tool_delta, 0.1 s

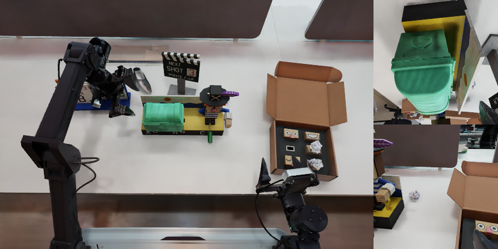R 276 706 247, -12 5 99, 99 2 12, 88. L -160 699 443, 50 87 2, 5 -5 100, 87. Camera 876, 1 89 46, 100 -1 0

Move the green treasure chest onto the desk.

R500500500 L482497535503505493501
